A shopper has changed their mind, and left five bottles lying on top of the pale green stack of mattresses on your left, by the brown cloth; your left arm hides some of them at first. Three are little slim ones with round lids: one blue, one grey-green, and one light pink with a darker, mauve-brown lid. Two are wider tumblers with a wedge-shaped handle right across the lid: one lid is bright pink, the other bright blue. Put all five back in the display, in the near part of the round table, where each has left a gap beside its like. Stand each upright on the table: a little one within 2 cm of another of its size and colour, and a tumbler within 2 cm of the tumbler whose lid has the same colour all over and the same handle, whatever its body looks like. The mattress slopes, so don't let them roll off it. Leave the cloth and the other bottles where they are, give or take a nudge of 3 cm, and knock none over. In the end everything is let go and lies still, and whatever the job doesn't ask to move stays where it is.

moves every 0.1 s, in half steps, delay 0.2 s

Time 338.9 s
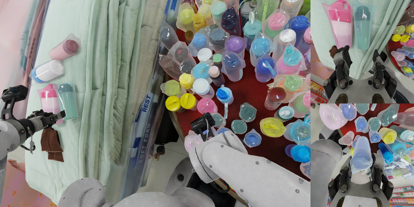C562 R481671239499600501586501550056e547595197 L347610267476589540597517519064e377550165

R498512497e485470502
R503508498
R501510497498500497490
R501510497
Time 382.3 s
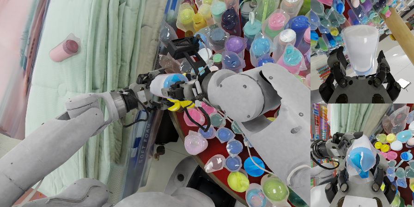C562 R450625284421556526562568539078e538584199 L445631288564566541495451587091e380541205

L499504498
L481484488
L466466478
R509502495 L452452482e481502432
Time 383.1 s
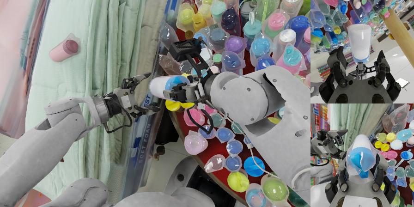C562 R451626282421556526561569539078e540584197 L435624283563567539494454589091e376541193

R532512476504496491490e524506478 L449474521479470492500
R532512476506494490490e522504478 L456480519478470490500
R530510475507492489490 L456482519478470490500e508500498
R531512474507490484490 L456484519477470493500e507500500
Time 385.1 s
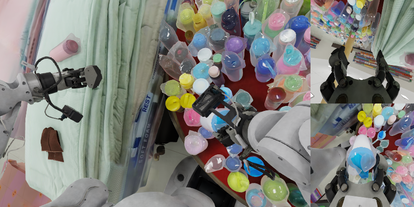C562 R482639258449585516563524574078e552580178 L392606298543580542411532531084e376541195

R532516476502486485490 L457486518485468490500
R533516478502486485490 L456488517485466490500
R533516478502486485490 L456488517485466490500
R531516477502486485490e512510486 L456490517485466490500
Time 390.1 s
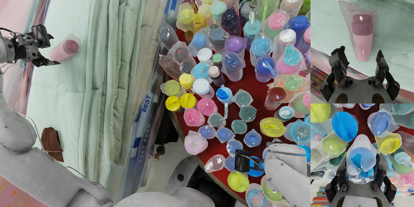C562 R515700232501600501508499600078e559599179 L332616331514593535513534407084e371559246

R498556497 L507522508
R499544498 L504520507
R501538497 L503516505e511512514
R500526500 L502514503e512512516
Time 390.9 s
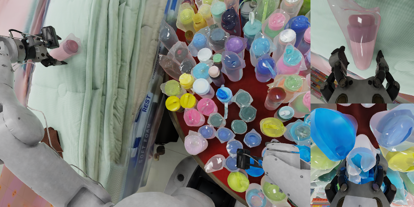C562 R515717232501600500508500600078e559609184 L333623334514593535513533406073e374562250

L500500500500500500483
L500500500500500500484
L502500499500500500484
L502500499500502500484
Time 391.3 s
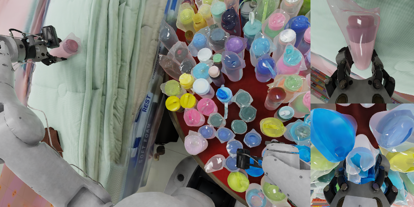C562 R515717232501600501508499600087e559608184 L333623334514593535513533406053e374562250

R502482499 L501488497
R502462499 L498476497
R500434504 L498460497
R500420507 L498454497
R499400510 L498446497
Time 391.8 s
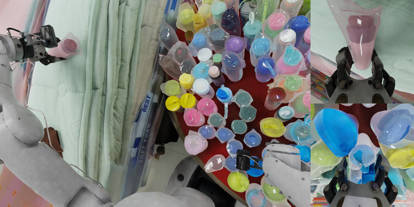C562 R515711231501600499508501600088e560605182 L333620333514593534512532406053e373562249

R499388510 L497440495
R493380516507504503500 L501432495505504497490
R487378522509508504500e502458460 L508428493509508495490
R484396524514514508500e504474460 L514442492510508494490
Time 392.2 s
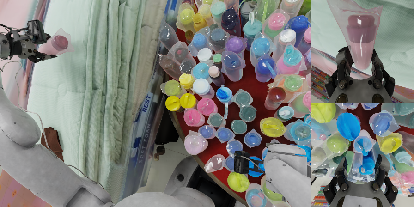C562 R514691231500600499510501600088e560596176 L334608332515593534511533406053e371561247

R478416522517518513500 L516456493512508493490
R483440515513516511500 L516472493509508495490e484480470
R481442518514518512500 L524474493510510494490e485476463
R476438522515522514500 L538470494514514489490
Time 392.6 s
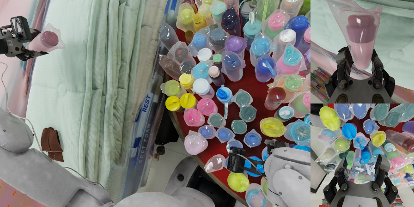C562 R510674234493599508521494598088e561591169 L336600330520590539508538408053e369557243

R469434526517524518500 L545472490516514488490
R464436526516524519500 L547476489514514489490
R461442528514524520496 L548484487514514489490
R457444530514522520500 L547488489515514491490
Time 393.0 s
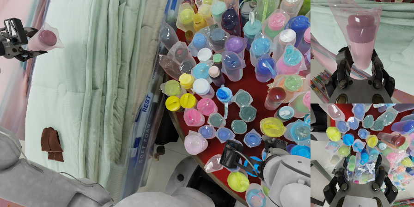C562 R504662239484597519539488591088e561589165 L343595329530584545503546411053e368552235

R454448532514522520495 L548492487515512491490e496476451
R452450533513522522500 L548494487515512491490e492478451
R449454532512520523500 L553492487516514488490
R449456532511520522500 L551492488517514490490
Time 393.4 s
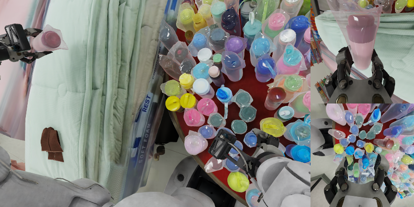C562 R495652245474591532556488582083e560588164 L352595327539577551499555417053e369548228

R446460534511520522500 L549496489515512491490
R444464535510518524500e497506523 L551498488515512491490
R443466534508518525500e497510527 L548500487518512491490
R443466534506518526500 L548500487518512491490
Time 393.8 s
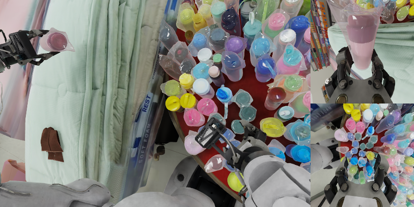C562 R486645251466584542568492573082e560587166 L360594325547569555496564423053e369546221

R444466535506518526500 L548502487515510491490
R444468535506518526500 L548502487516510493490
R443468534506516526500 L547504486518510491490e485496467
R443468534506514526500 L547506486518510491490e480498470
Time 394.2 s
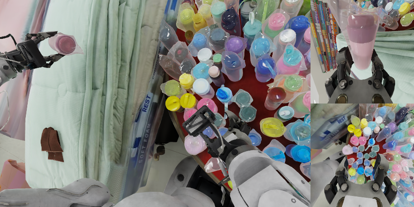C562 R474638259457573552580504560082e558588172 L370595323556558559494574433053e368544215

R444466535505514527500 L548508487517512490490
R442468535504514530500 L548508487518510491490
R442468535504514530500 L547510489518510491490
R442468532503512528500 L546512487518510491490
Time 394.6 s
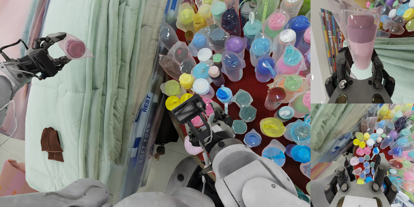C562 R465632266450563560584517552082e557589177 L378597321562549562494581442053e365544211

R443466534504512530500e487532549 L544514488518508491490
R442468535502512531500e484540551 L546514487515508491490
R440470531501510532500 L546514487515508491490
R440468531503508533500 L545516490518508491490
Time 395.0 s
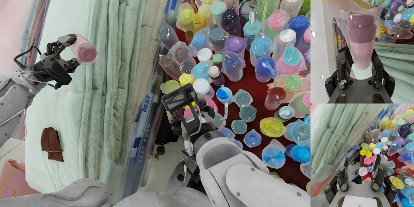C562 R453624274444548568583535543082e554594187 L388600319569536563496589454053e362545209

R441468533503508533500 L544518488518508491490
R441470533501508532500 L544518488518508491490
R441468533501506532500 L542520489518506491490
R441468533501504532500 L541524487516506493490
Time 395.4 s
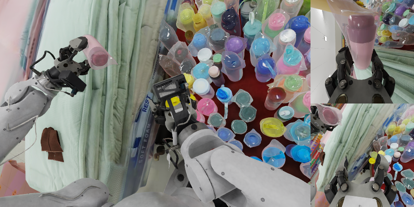C562 R442617281440533573576553539082e549602196 L396603317573523564499595467053e359546210

R463482520500502519500 L527518491510506497490
R465484516499500514500 L525514492505504497490
R466476520499502514500e471524529 L526512494508502498490
R463478520499502514500 L527514491508504498490
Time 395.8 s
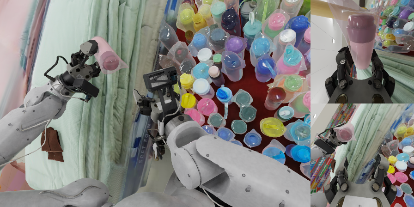C562 R434613286437523574568564537082e544607204 L402606316576515564502597476053e356548213

R477486512501500509500 L518510494
R480490510 L513508495
R481486511500500504500 L514506496
R480486510 L516506495
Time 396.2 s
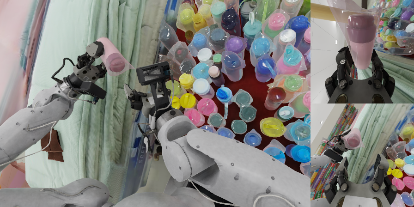C562 R429610289437520575564568536082e539610208 L405609315577512563502598479053e356548215

R485488509 L514504496502502499490
R486490508 L511504496
R488490507 L508504498
R490490506 L508502498
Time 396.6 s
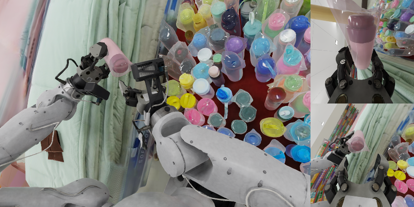C562 R426608291436519575563569536082e537610210 L407610314577511563503598479053e356548216

R491490505501500502500 L510502497
R490490503 L510502497502500499490
R492492502 L508500498
R495494503 L503500498
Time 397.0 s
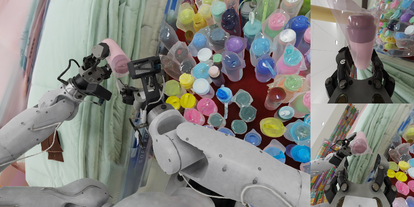C562 R424607292436518575563569536082e535609211 L408611314577511563503598479053e356549216

R497494502
R498494501
R498494501
R500494500
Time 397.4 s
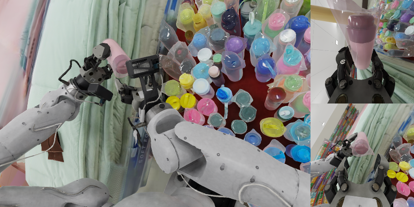C562 R423607292436518575562569536082e534609211 L409611314577511563503598479052e356549217

R500494500
R500494500
R500496500
R487498517
R474504534
R469508537498498501500
R468508533
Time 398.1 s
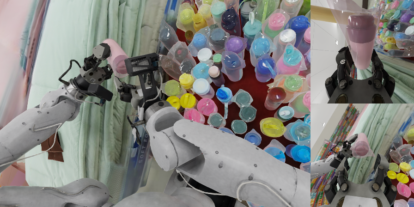C562 R422607295436518575562569536082e532609212 L409611314577511563503598480052e356549217

R473506530
R475508524
R481506518
R483504515
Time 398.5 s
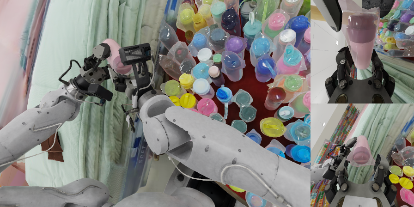C562 R417608301436518574562570536082e526609216 L409611314577511563503598480052e356549217

R489502509500500500460
R495502503502500499460
R497500499502500499466
R498500501500500500481
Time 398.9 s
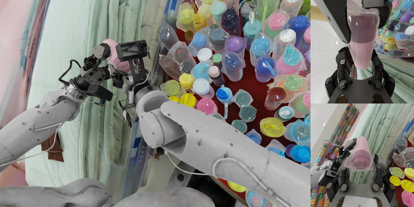C562 R415609303436518574562570537056e524609217 L409611314577511563503598480052e356549217

R498500501500500500482
R498500501500500500482
L500500500500500500524
L500500500500500500524
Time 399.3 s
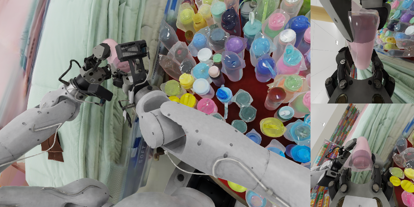C562 R415609303436518574562570537055e523609217 L409611314577511563503598480052e356549217

L500500500500500500519
L500500500
hold
hold
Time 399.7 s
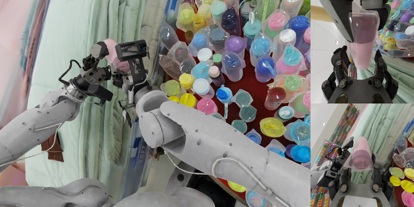C562 R414609303436518574562570536055e523609217 L409611314577511563503598480075e356549216

L500500500
L485496486
L468494473
R511510484 L453492468
R523522468 L448490468
R533536455497498490490 L448482471
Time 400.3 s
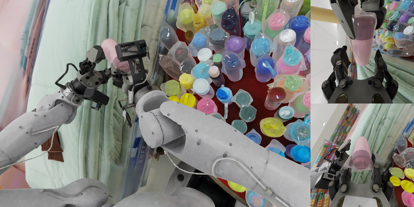C562 R415609303436518574562570537055e524609216 L405610310578510562503598480075e355548213

R539540451495498480490 L447478473
R539534449494496471490 L447470478
R539532449493494465490e533462473 L449466484
R539530451492492463490e528454472 L451458492
